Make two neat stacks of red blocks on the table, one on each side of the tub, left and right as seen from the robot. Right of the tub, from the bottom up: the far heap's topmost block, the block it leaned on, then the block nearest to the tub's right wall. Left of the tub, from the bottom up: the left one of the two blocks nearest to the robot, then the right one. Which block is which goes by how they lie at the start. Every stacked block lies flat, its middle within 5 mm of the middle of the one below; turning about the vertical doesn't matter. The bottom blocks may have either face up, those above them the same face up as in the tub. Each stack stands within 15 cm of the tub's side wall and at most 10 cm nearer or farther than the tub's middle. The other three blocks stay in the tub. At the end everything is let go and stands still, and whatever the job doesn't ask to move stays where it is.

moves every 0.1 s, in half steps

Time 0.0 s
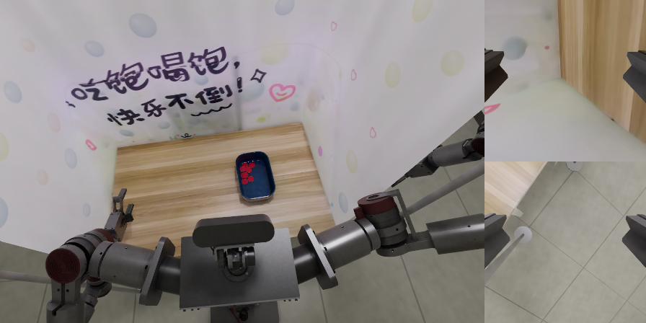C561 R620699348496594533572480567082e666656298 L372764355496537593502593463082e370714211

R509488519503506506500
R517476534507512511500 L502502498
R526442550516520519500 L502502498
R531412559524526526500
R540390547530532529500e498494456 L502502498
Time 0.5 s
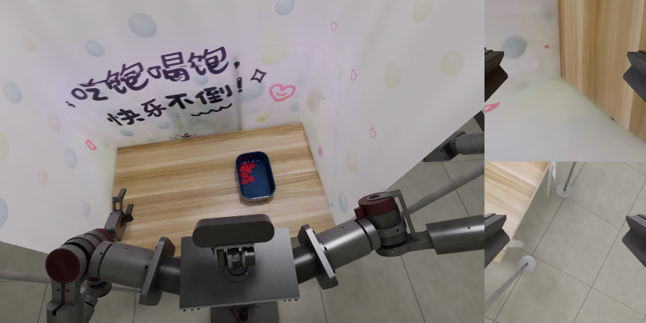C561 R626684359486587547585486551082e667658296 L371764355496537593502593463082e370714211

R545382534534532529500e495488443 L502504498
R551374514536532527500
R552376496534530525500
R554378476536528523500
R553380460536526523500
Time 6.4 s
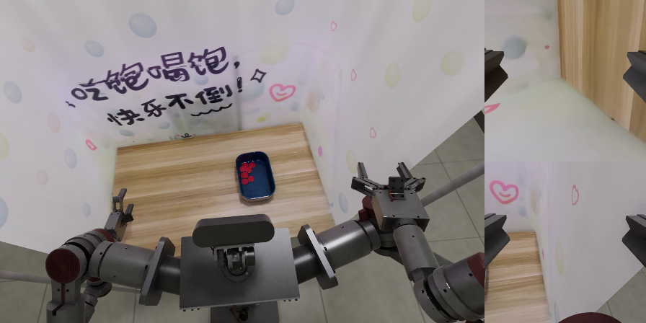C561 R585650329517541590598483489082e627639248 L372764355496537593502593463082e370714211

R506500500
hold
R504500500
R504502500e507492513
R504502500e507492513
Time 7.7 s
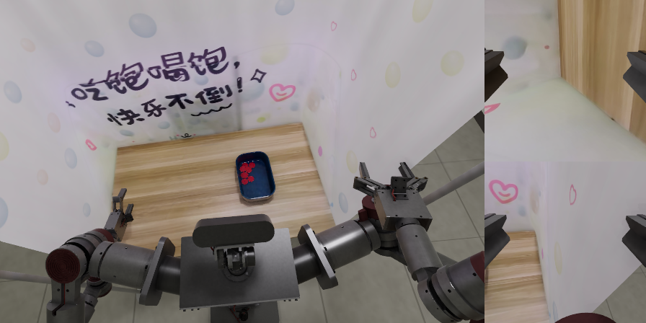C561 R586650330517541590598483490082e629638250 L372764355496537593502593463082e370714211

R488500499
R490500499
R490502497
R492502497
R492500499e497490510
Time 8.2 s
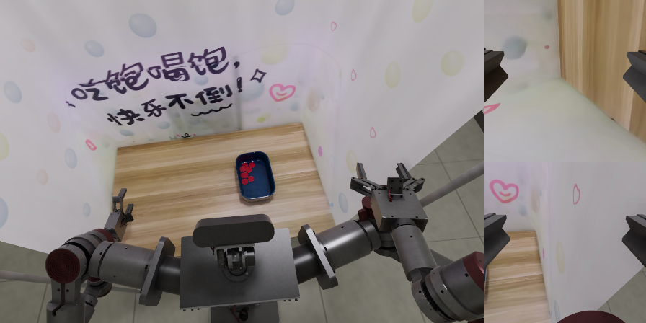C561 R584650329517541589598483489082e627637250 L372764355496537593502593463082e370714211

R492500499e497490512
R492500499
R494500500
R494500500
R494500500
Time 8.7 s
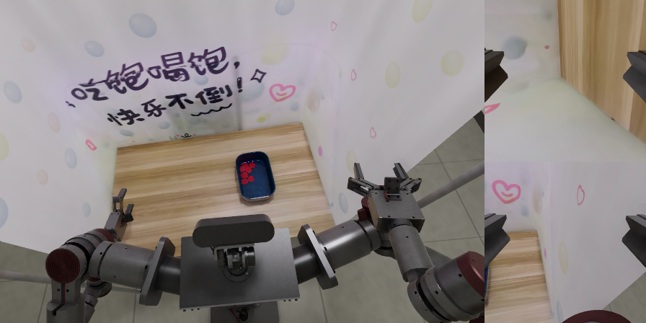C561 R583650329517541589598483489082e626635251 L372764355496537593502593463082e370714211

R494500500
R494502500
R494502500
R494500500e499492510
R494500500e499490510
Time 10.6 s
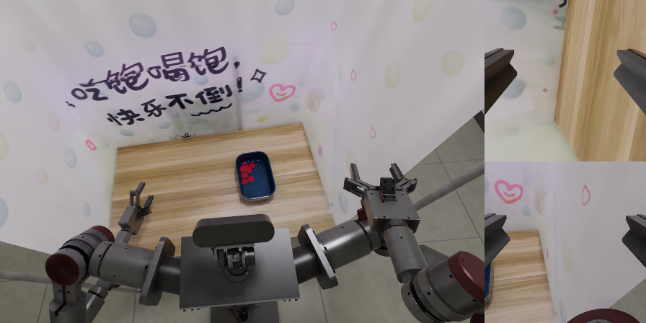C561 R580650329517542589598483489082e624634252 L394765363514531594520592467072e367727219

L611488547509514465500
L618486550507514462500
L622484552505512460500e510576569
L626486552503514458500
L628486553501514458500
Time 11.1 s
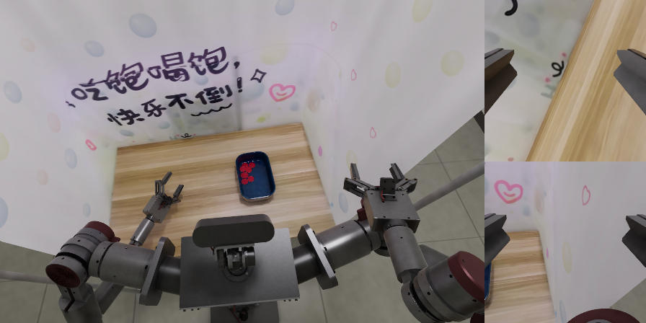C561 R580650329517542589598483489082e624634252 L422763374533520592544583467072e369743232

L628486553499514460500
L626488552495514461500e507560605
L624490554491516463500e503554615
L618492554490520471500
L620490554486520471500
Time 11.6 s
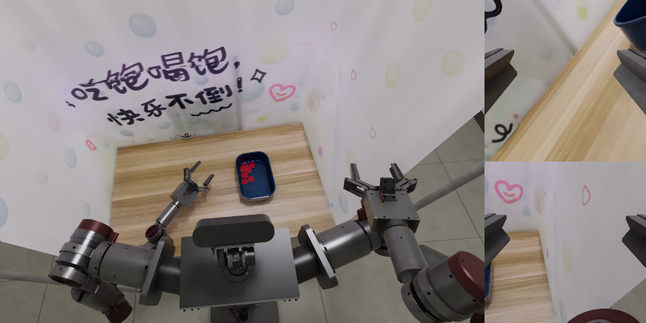C561 R580650329517542589598483489082e624634252 L458762388553512584565558451072e373757262

L616488554486524475500
L614484551486528477500
L610480549483530483500
L611478547481534484500
L603478543481534486500
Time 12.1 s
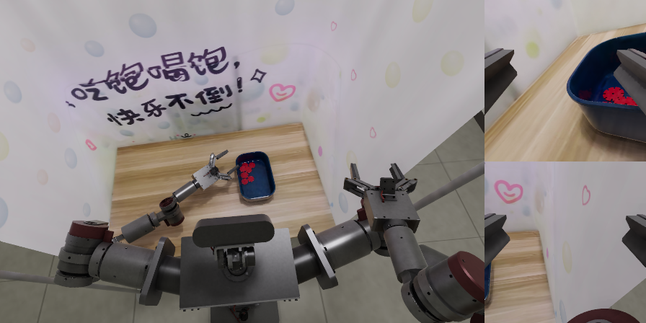C561 R580650329517542589598483489082e624634252 L488761399576514564557534425072e371755302

L597478540479534488500
L587484537477534492500
L573486538476530496500
L557494539474526502500
L547500538473524506500
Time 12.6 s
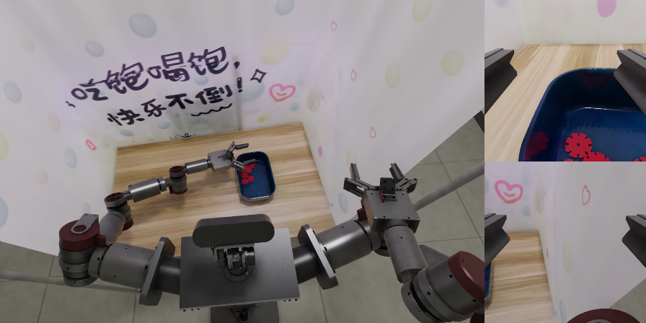C561 R580650329517542589598483489082e624634252 L509762405591523535534508406072e377733336

L535502535475520516500
L530502529476518522500
L525496516483516531500
L527492494483516537500
L520492478486512545500
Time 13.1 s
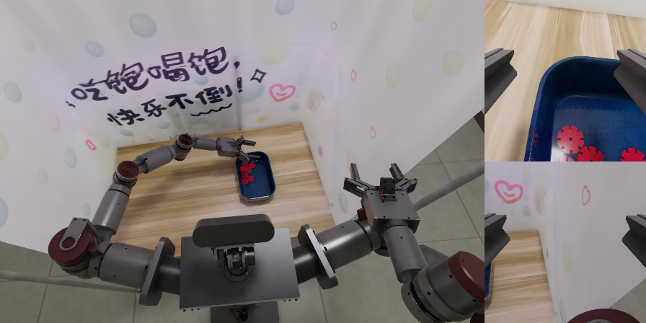C561 R580650329517542589598483489082e624634252 L515765408584553514522490403072e396702351

L517490465490508551500
L500494454495500556500
L486496449499494558500
L462500453502488554500
L445502455504484550500
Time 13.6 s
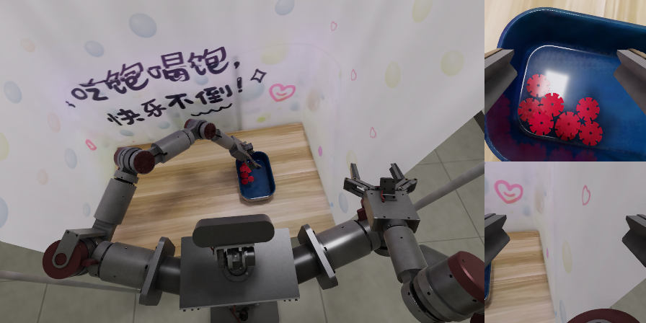C561 R580650329517542589598483489082e624634252 L510767395548587513534495406072e417676347

L464500477506492531500
L492494495505502508500
hold
hold
hold
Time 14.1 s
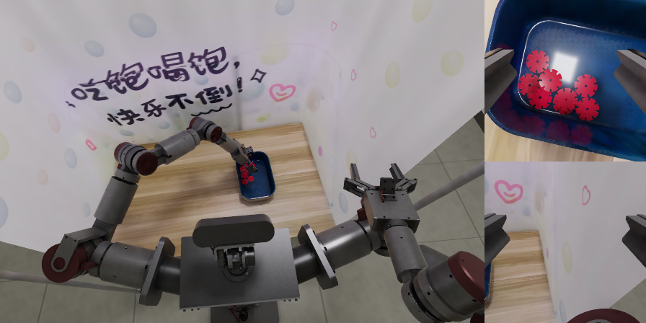C561 R580650329517542589598483489082e624634252 L508767392540590515535500407072e421669343

hold
L497506490500500502477
L492514479498502506477
L486528469497504510470
L481542458497506512484
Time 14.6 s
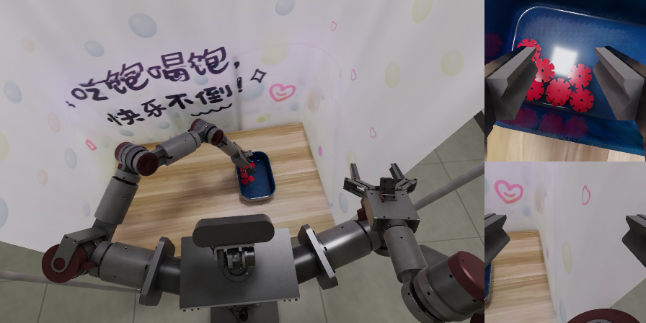C561 R580650329517542589598483489082e624634252 L505772388536592513534500406040e423670342

L479550458495508516478
L483552466495508516486
L488550475495508516491
L491544483495508516500
L495534488495506512500
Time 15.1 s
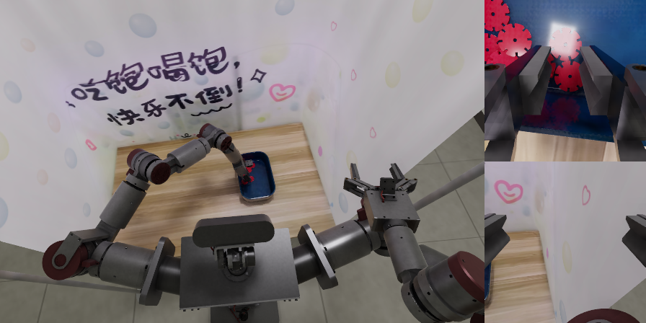C561 R580650329517542589598483489082e624634252 L501783382524597508527501404022e429678340

L497530488495504508500
L499516492
L500508494
hold
hold
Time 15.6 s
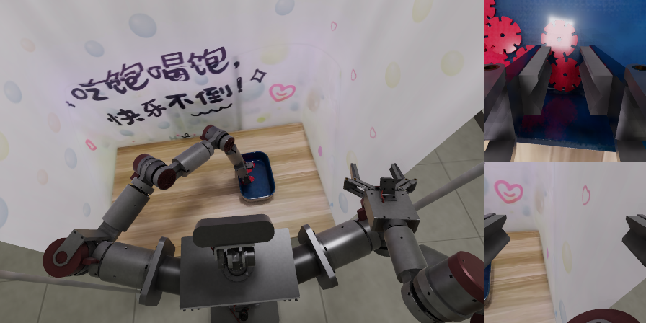C561 R580650329517542589598483489082e624634252 L501785381521598506526500403022e432684338

hold
hold
L500502498500500500484
L500504498500500500484
L498504498500500500491
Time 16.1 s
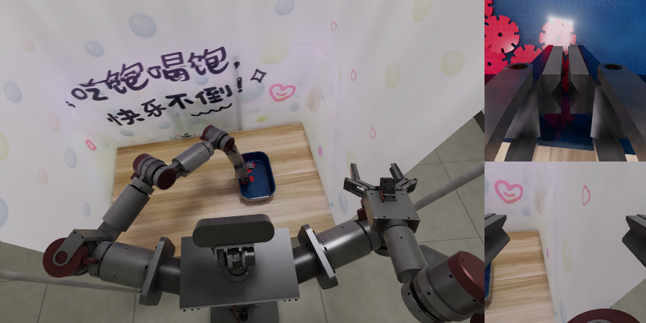C561 R580650329517542589598483489082e624634252 L501786381521598506526500403004e432684338

L498504496e494490503
L500502496
hold
L500502500
L500504500
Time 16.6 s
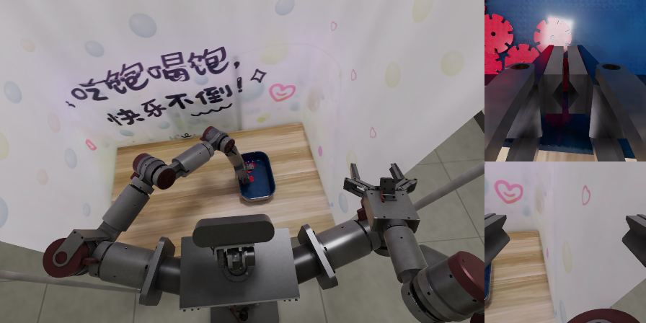C561 R580650329517542589598483489082e624634252 L501787380521598506525500403003e432684338

L500506500
L500506500
L500506500
L500504500
hold
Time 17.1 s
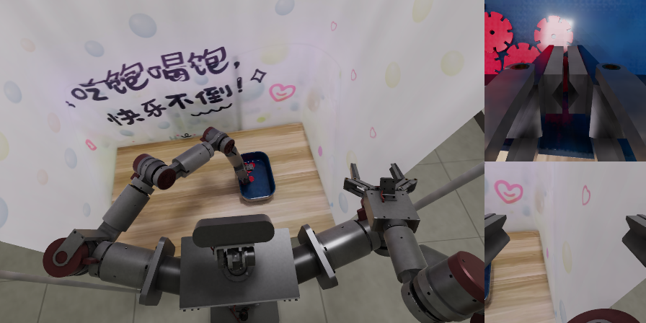C561 R580650329517542589598483489082e624634252 L501788380521598506526500403003e432685338

L500504500
L500504500
L500504498e492502505
L500504498
L500504500
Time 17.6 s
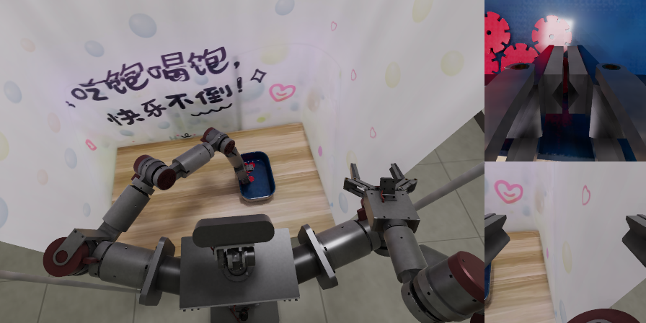C561 R580650329517542589598483489082e624634252 L501788380521598506525500403003e432686339

L500504500
L500504500
hold
L500504500
L500500500
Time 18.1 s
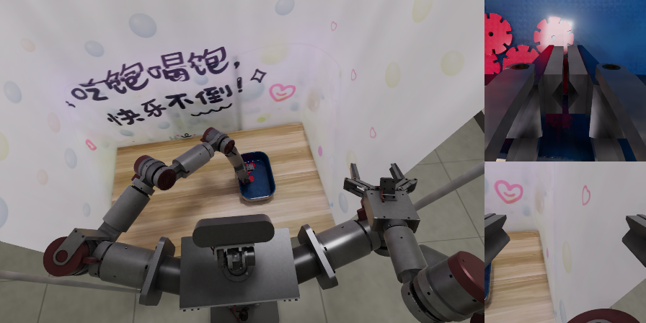C561 R580650329517542589598483489082e624634252 L502788380522597506526500403003e432686339

hold
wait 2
L500502498
L502500496
L502500494
L500500494
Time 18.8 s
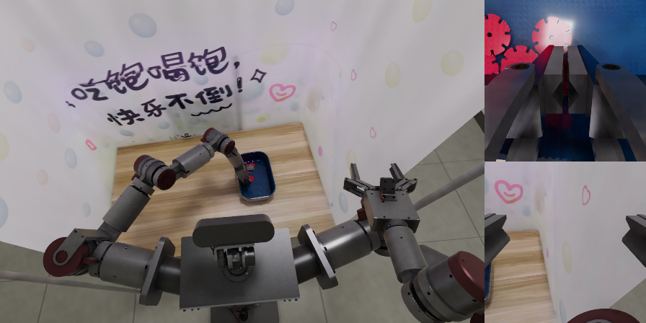C561 R580650329517542589598483489082e624634252 L502788380522597506526500403003e432685339

L500500494
L502500496
L502500496
L500500496
L500500494
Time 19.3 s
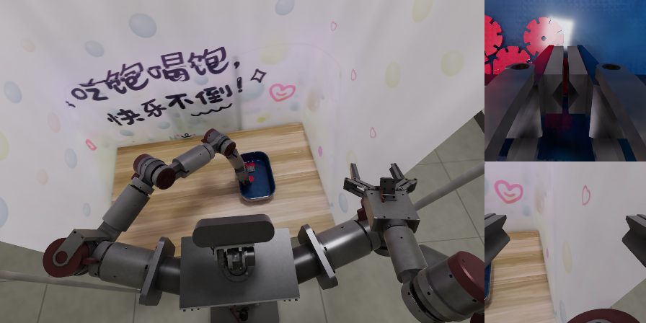C561 R580650329517542589598483489082e624634252 L502788378522597506525500403003e432684338

L502500494
hold
L500500496
L500500496
L500500494
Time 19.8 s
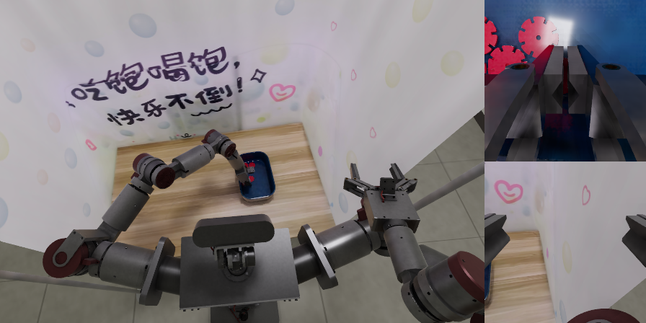C561 R580650329517542589598483489082e624634252 L502788377522597506525500403003e432683338

L502500494
hold
hold
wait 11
L500500496
L503500492
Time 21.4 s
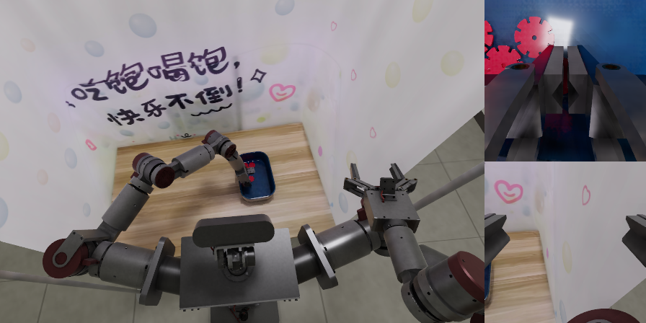C561 R580650329517542589598483489082e624634252 L503788377522597506526500403003e432682338

L502500494
L500500494
L500500494
L500498494
L502500494
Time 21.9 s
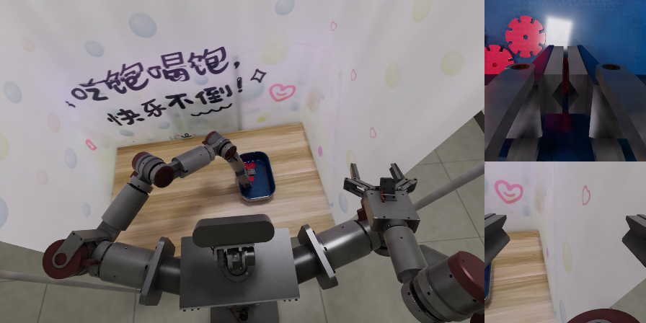C561 R580650329517542589598483489082e624634252 L503788375522597506526500403003e432680338

L502500496
L500500496
L500500496
L500500496
L500500496
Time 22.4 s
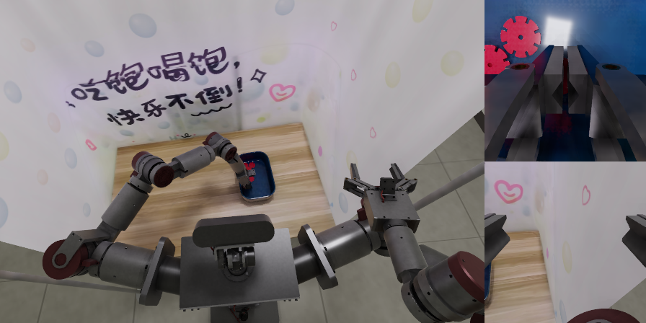C561 R580650329517542589598483489082e624634252 L503788374522597506526500403003e432679338

L500500494
L500500496
L502500496
L502500496
L500500494
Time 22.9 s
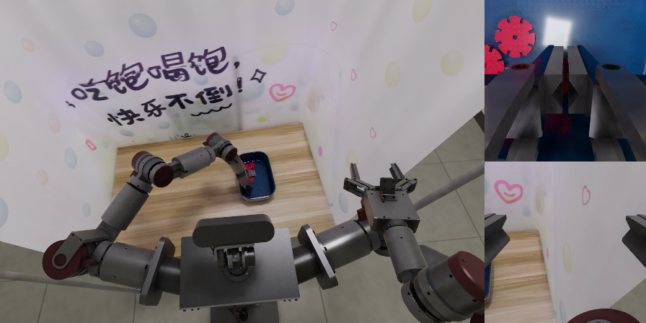C561 R580650329517542589598483489082e624634252 L504788373522597506526500403003e432679338

L500500494
hold
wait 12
L500496500
L500492500
L496494502500504500527
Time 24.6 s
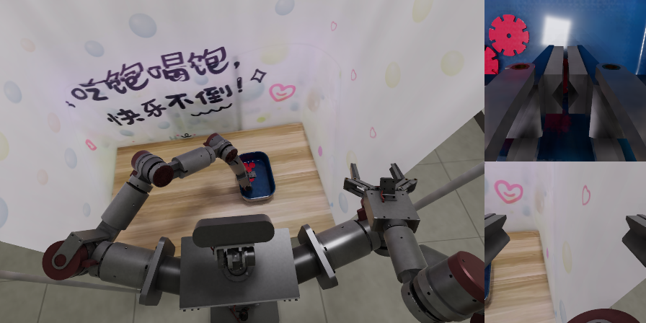C561 R580650329517542589598483489082e624634252 L504788371522597506526500403003e432678338

L494494505500508502527
L496496506500506502529
L500500502500502500514
L500500500500500500507
hold
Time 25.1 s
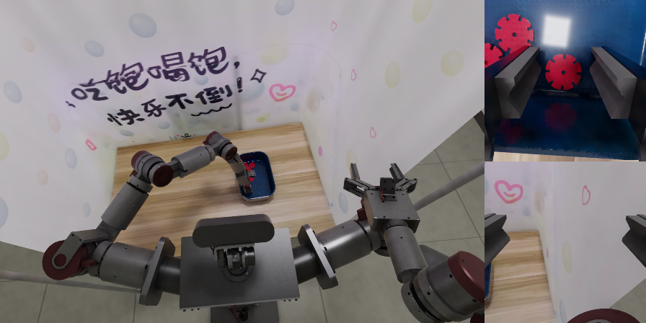C561 R580650329517542589598483489082e624634252 L503787372521598505522500403039e432678338

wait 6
L498502500
L498504502
L498504502
L498504500
L496504500
hold
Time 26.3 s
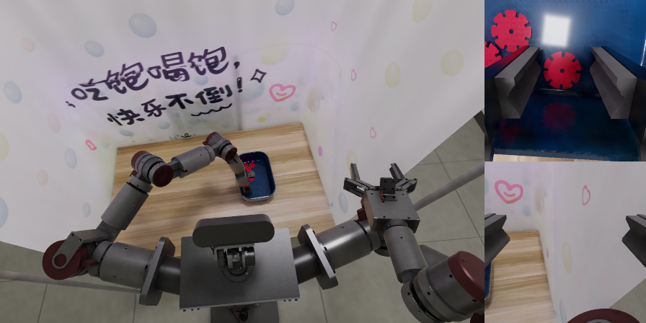C561 R580650329517542589598483489082e624634252 L502788372521598505522500403039e431678338

L498504502
L500504500
L500504500
L500506500
L500506500
L500504500
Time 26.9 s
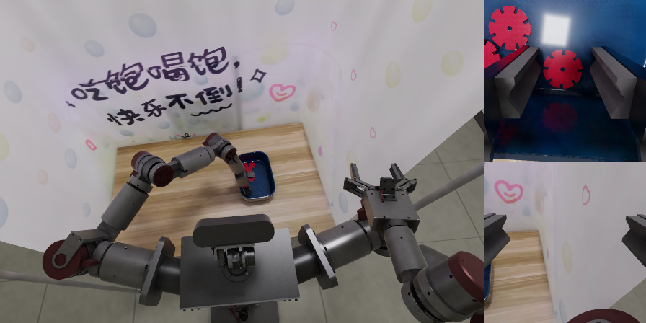C561 R580650329517542589598483489082e624634252 L502789372520598505522500403039e431679338

hold
L500504500
hold
L498504498
hold
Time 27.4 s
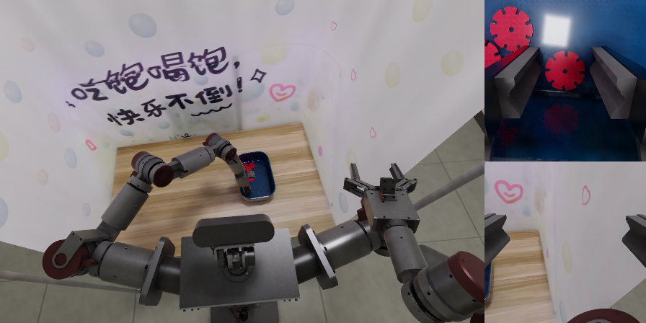C561 R580650329517542589598483489082e624634252 L502790372521598505522500403039e431680338

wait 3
L500498500
L500496502
hold
L498498500
L498502500
L500502500500500500490
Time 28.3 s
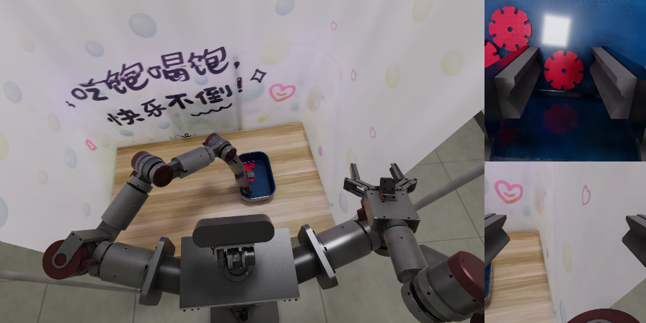C561 R580650329517542589598483489082e624634252 L502790372521598505522500402038e431679338

L500500500500500500490
L500500500500500500493
hold
hold
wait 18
L500498500496500500500
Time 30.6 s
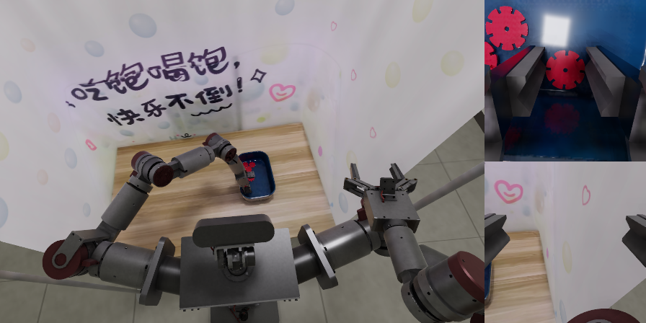C561 R580650329517542589598483489082e624634252 L502789372521598504522500402031e431679338

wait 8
L500500500
hold
L500498500
L500496500
L500494500
L500494500
hold
hold
hold
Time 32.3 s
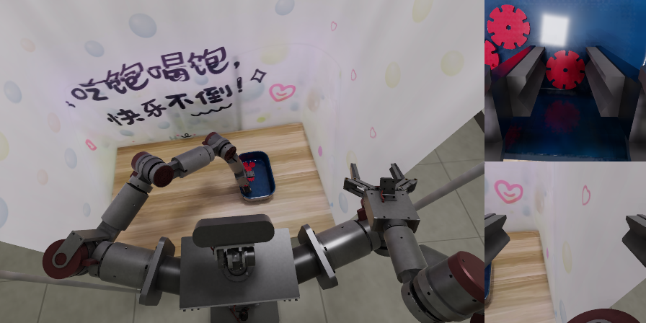C561 R580650329517542589598483489082e624634252 L502789372521598504522499402031e431680339

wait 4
L500498500
L500496500
L500492500
L500488500
L500492500
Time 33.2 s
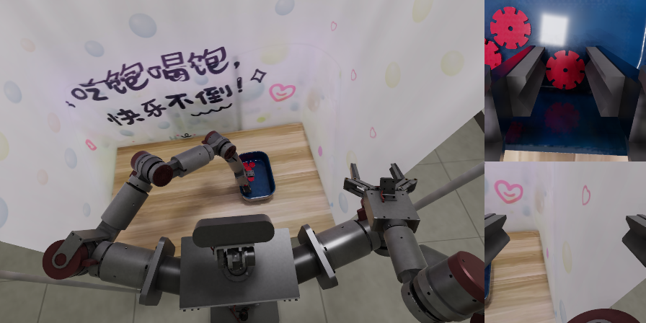C561 R580650329517542589598483489082e624634252 L502788372521598503522499402031e431679339

hold
hold
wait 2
L500484500
L500466500
L500440502
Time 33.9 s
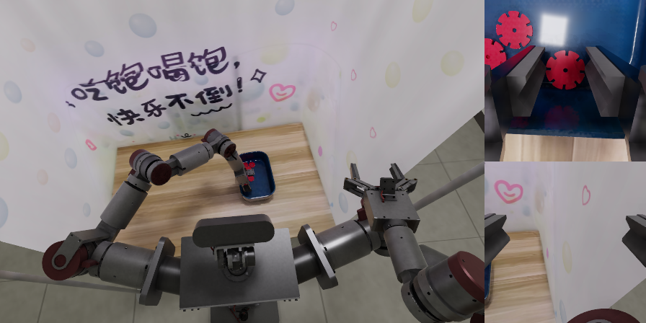C561 R580650329517542589598483489082e624634252 L502784372521598503522498402031e430677339

L500422502
L482412503
L464412501
L435444505
L413478503504500500500
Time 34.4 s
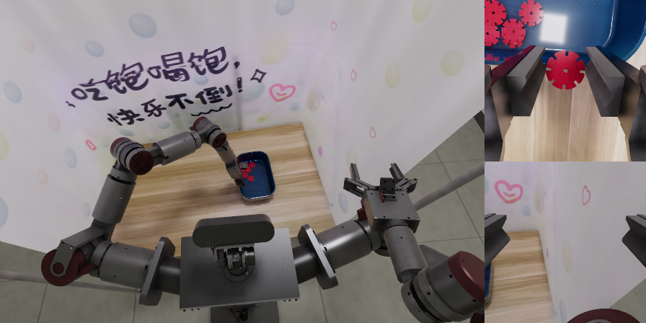C561 R580650329517542589598483489082e624634252 L491767370520598503521498402031e421660340

L423524504
L445556506e454506524
L470576502
L488578499
L496566498
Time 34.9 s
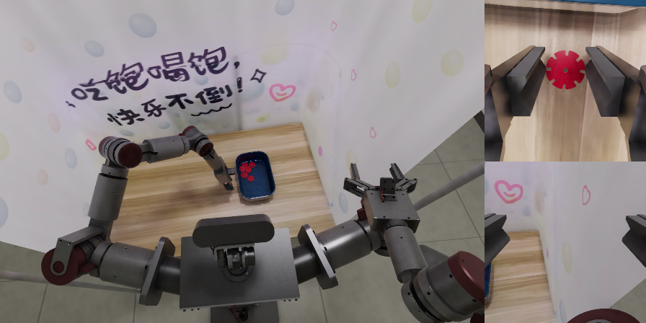C561 R580650329517542589598483489082e624634252 L481781371520598504522500402031e413661345

L498556496
L500540498
L498528498
L498518498e508502497
L500512498e510496495
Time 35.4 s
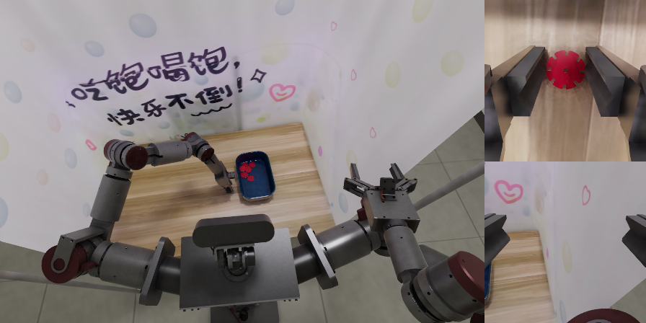C561 R580650329517542589598483489082e624634252 L481789371520598504522499402031e414666346

L500504500500500500511
L500500500500500500511
L500500500500500500508
hold
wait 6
L500474500
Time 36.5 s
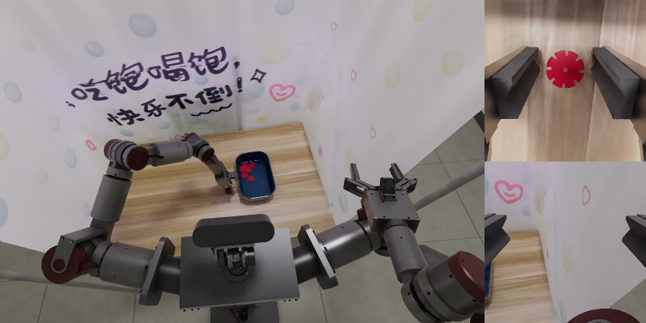C561 R580650329517542589598483489082e624634252 L481789371520598504522499402041e415665345

L500448500
L515410509502500494500
L527386514503500492500
L569412538503502490496
L606452557503502486500
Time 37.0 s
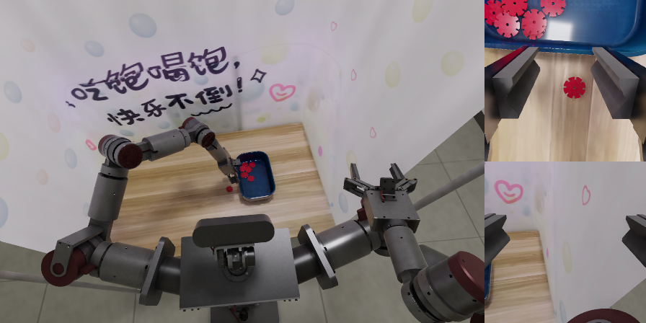C561 R580650329517542589598483489082e624634252 L492767378527596506521500402040e415660342

L605518543501502488500
L595560536501504488500
L555586513499504492500
L518594495496500496500
L502570494
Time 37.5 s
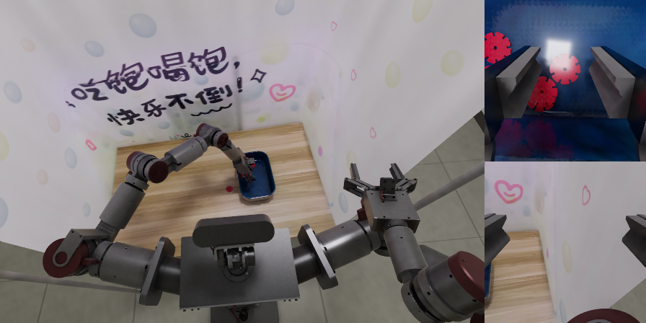C561 R580650329517542589598483489082e624634252 L507780385534594506519499402038e426681342

L500548496
L500524498e494522503
L498508498e492510503
hold
hold
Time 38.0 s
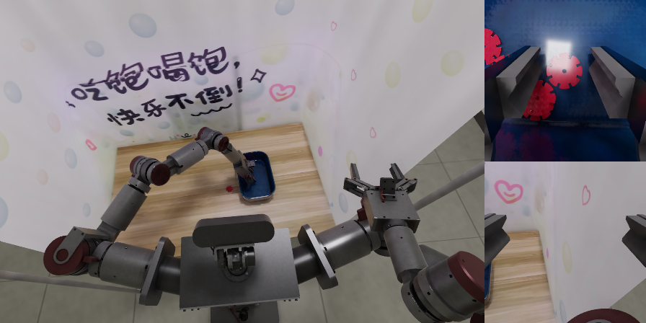C561 R580650329517542589598483489082e624634252 L507786384534594506519500402038e427687342

hold
hold
L500504500
L500506500
L500506500
L498504500
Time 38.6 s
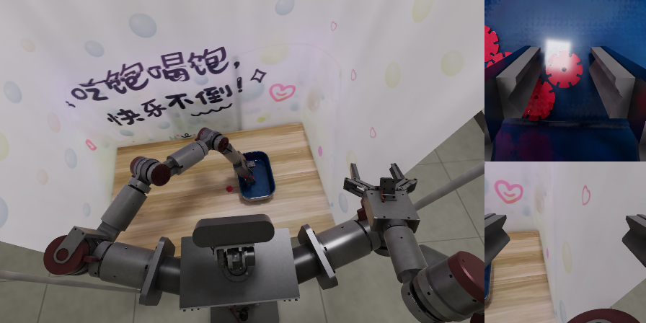C561 R580650329517542589598483489082e624634252 L507787384534594506519499402038e426687342

L498504500
L500504502
L500504500
L500504498
L500504500
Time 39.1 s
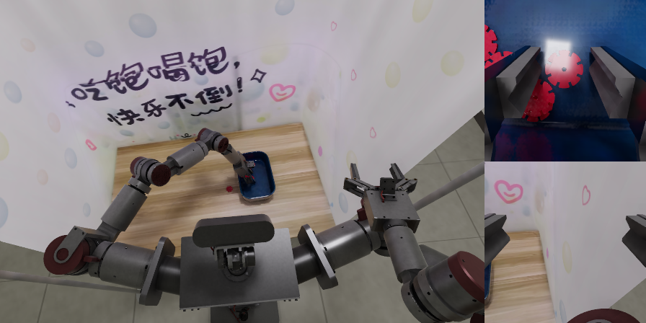C561 R580650329517542589598483489082e624634252 L507788384534594506520499402038e426688342

L500504500
L500504500
L500502500
L500502500
L500502500
L500504498
hold
L500502500
L500502502
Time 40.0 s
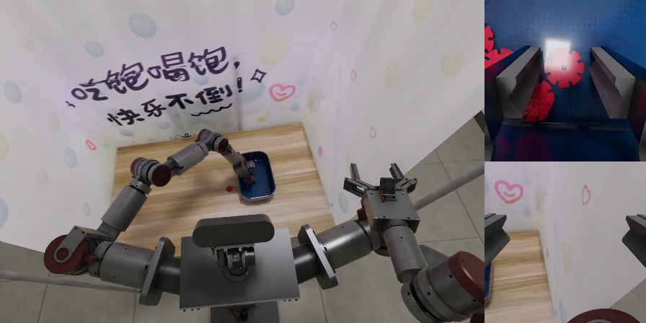C561 R580650329517542589598483489082e624634252 L507789384534594506520499402038e426689342

L500504500
hold
L500500500
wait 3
L500500500500500500491
L500500500500500500491
L500500500500500500494
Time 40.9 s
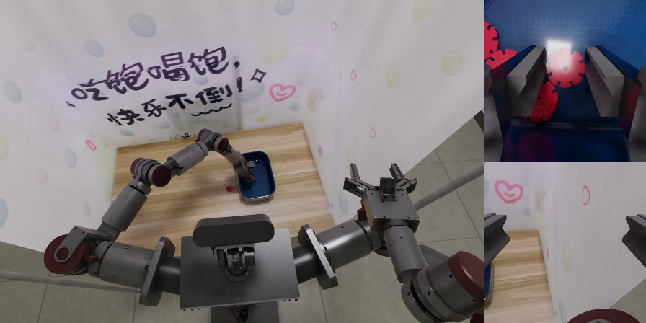C561 R580650329517542589598483489082e624634252 L507789385534594506520499402031e427689342

hold
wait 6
L500496500
L500492500
L500490500
L500488500
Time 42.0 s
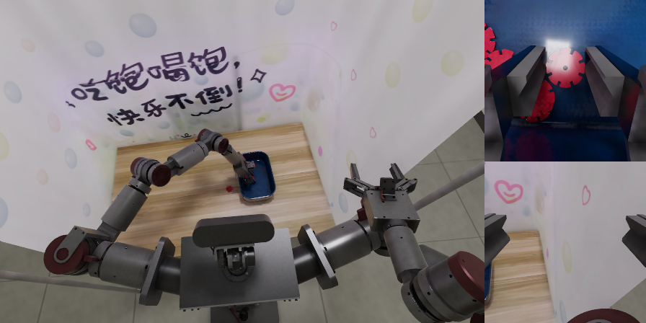C561 R580650329517542589598483489082e624634252 L507788384534594506519499402031e427688342

L500492500
L500496502
hold
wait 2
L500482500
L500466500
